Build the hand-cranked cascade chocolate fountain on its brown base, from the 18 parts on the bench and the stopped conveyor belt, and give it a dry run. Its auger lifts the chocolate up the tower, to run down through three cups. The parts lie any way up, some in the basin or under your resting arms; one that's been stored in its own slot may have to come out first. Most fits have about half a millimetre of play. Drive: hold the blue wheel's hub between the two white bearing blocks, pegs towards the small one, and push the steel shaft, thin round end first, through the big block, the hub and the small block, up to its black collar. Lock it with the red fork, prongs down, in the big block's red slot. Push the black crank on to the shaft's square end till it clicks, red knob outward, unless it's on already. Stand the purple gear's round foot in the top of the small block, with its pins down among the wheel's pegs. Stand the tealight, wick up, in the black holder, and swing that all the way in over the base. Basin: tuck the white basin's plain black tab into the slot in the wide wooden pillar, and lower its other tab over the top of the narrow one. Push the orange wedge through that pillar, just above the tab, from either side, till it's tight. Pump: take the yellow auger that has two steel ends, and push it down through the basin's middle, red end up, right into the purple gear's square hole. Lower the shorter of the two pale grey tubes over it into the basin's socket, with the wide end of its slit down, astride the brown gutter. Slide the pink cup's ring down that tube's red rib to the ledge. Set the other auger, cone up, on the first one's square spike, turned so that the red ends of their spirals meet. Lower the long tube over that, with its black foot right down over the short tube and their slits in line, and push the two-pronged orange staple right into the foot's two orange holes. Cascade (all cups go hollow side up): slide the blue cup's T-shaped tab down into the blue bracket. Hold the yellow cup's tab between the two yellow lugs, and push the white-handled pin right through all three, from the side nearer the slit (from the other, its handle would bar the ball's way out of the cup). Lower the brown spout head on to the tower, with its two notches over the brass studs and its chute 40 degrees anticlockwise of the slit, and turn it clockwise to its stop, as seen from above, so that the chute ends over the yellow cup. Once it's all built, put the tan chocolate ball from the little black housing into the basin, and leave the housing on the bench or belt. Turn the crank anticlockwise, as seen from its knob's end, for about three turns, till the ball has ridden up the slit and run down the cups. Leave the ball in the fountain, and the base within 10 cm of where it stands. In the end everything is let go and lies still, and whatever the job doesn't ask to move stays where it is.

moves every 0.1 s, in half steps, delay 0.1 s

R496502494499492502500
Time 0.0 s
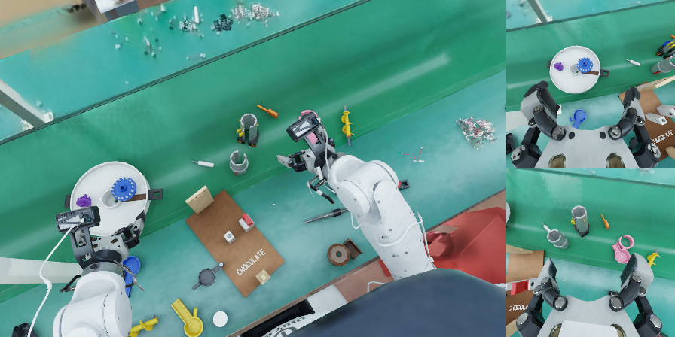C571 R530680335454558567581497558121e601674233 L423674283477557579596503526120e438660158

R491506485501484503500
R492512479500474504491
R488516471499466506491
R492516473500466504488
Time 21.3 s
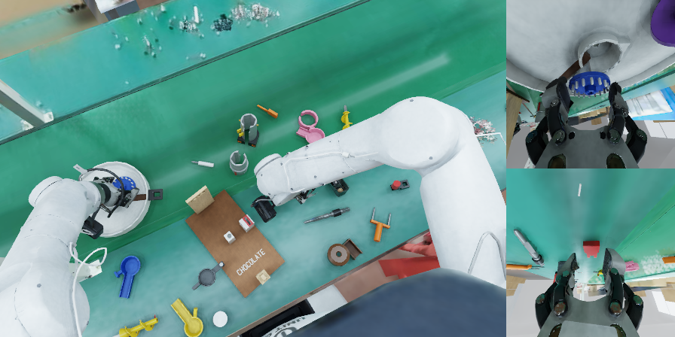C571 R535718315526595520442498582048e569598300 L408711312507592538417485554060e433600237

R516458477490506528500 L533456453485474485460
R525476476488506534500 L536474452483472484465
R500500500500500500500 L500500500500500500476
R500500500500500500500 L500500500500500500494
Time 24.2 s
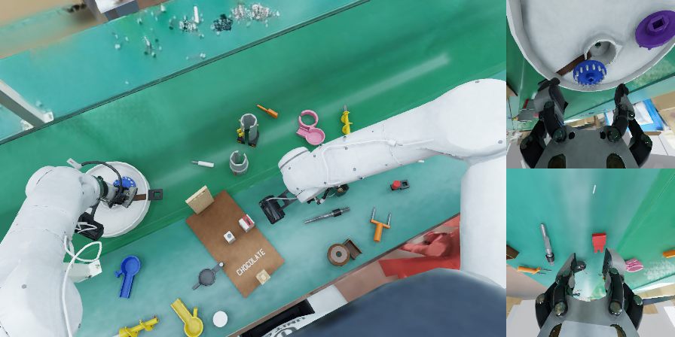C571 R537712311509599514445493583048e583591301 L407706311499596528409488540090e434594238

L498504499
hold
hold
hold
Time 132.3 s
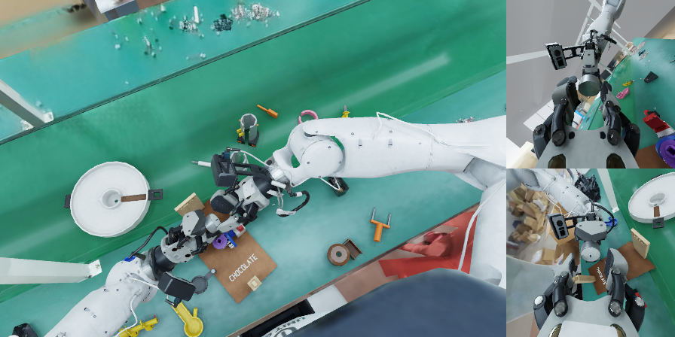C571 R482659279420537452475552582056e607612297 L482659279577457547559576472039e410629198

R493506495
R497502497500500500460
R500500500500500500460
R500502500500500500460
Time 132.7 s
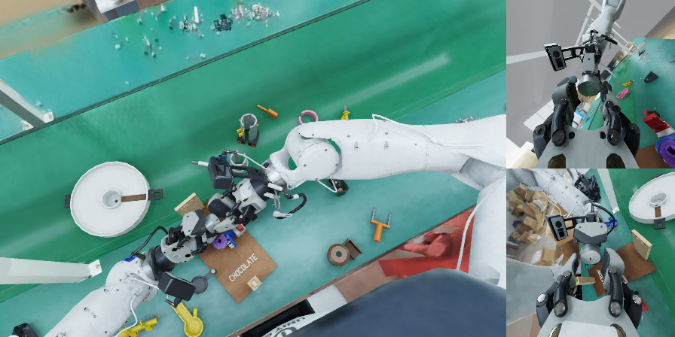C571 R481660278420537452475552582041e606613298 L482659279577457547559576472039e410629198

R501502498500500500464
R501500498500500500464
R501500498500500500464
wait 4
L500500500500500500514
L500500500500500500514
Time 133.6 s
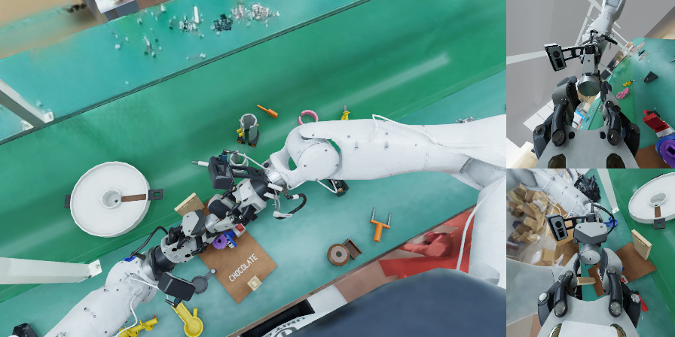C571 R481660278420537453475552582037e606613298 L482660279577457547559576472039e410629198

L500500500500500500512
hold
hold
hold
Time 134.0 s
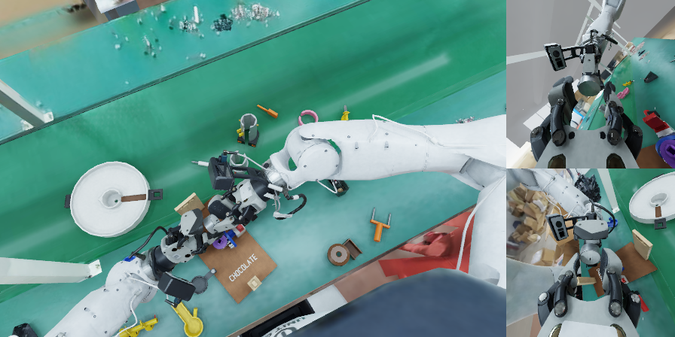C571 R481660277420537452475552582037e606613298 L482660279577457547559576472050e410629198

hold
L479510487
L460522476
L443520471492498494500
L437506469485498489500
L456500477491498492500e492504457
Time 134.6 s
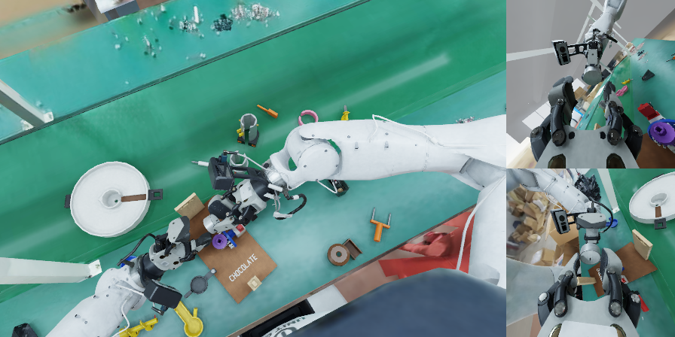C571 R481660277420537452475552582037e606613298 L472662274576457549562572469050e408628192

L462484486482498490500e487490449
L457468488469498487500
L452464490463498491500
L457466493462498497500
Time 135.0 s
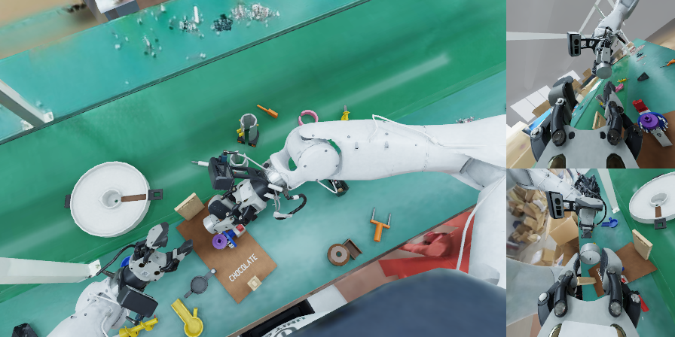C571 R481660277420537452475552582037e606613298 L464658271572461557566562459050e405624183

R496510494505500493490 L459470494462498501500
R493522486508500486490 L459472494464500504500
R487530469514498478490 L459478494464498504500
R484538461518498473490 L457482493464496504500
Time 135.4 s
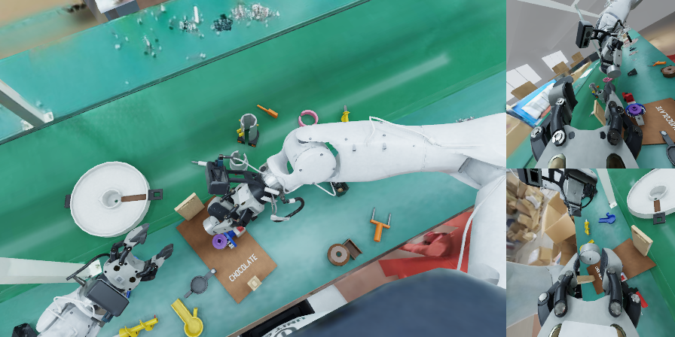C571 R480664276423545455480550584037e604612298 L456653270572479566566549443051e402612171

R480538455521496472490 L456488492462494501500
R482540455520496469490 L453490493464492502500
R482540455520496469490 L452494490464492502500
R482542455520496469490e421494508 L450498490465492500500
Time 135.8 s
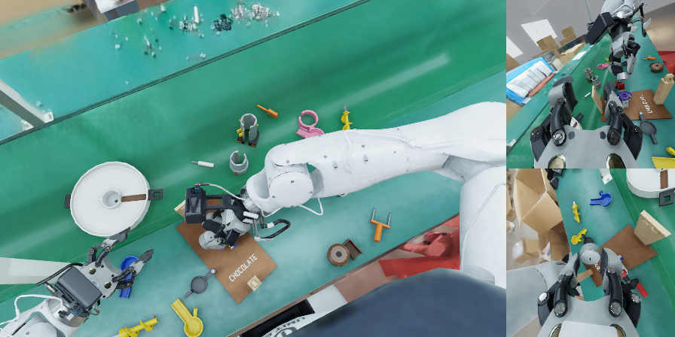C571 R477673269436567463490541591037e592609301 L446653268569501572568532434051e403604159

R480542455520496469490e413498504 L449502492466490499500
R478540456519498471490 L449504492466488499500
R479542456519498471490 L450506490465488500500
R480544459520496469490 L450506490465490500500
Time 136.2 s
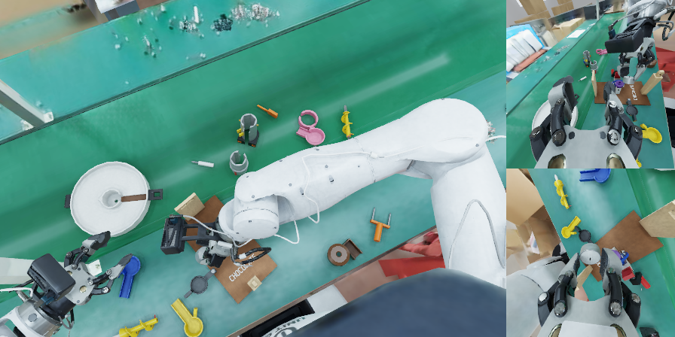C571 R474682262453584474498529596037e575607301 L436654266563520575574513434051e406600152

R480544461520496467490 L461502494474492500500
R480542461520498469490 L467500497482494501500
R480544459521498470490 L484500497489496500500
R482544460520498469490 L493498501
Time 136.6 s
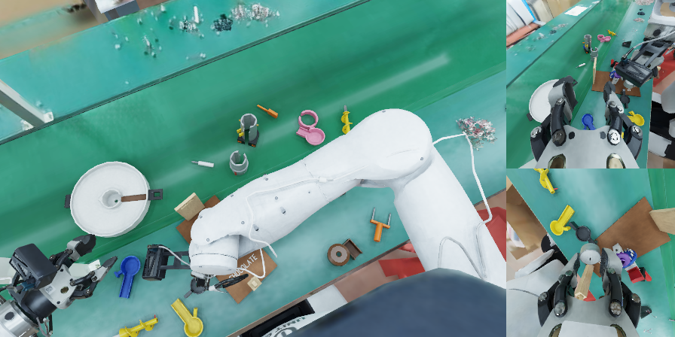C571 R470693253477597488503513599037e551606295 L428655264559534573578501437051e407599149

R487526475512498481490e438512463
R488524482511500485490e451518466
R489530480510502482490
R488530473509498484490
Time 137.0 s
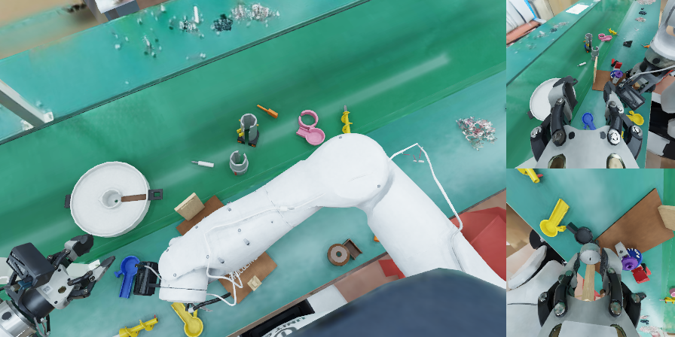C571 R468699249492600497503503600037e538607287 L428655264559534573578501437051e407599149

R492522483507500490490
R496520490505500493490
R498518495
R500518496e498526495
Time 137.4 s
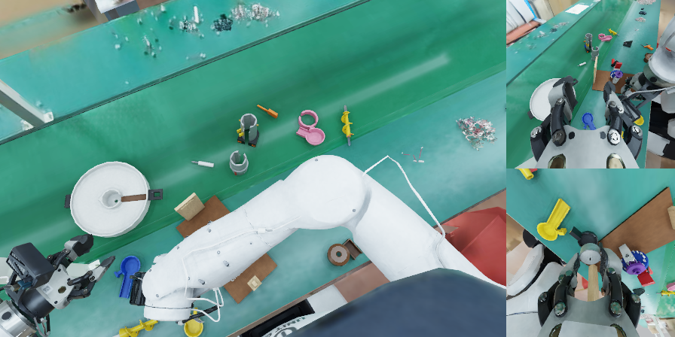C571 R467703247497600501503499600037e532610281 L428655264559534573578501437051e407599149

R500516496501500498490e500528496
R499514491
R498512495501500498490
R498512495
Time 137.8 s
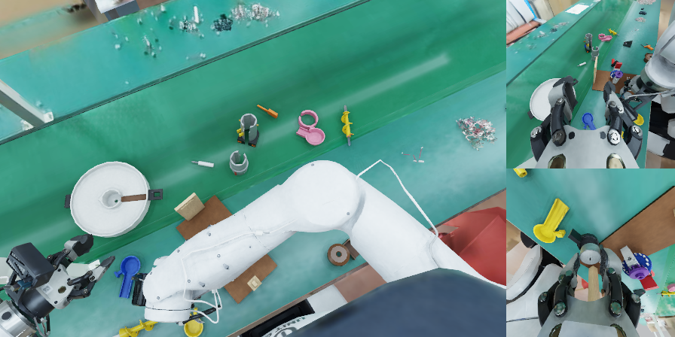C571 R467706247498600502503498600037e531613280 L428655264559534573578501437051e407599149

R500508496
R500504496e501512498
Re501510498
hold
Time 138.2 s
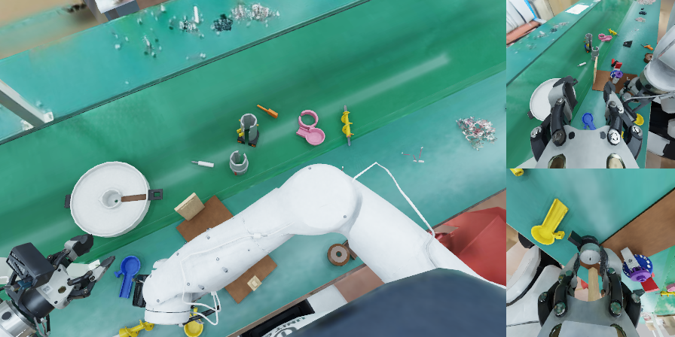C571 R467707246499600502502498600037e531614280 L428655264559534573578501437051e407599149

hold
hold
R499504497499502502490
R502508496498502504490
R502512496
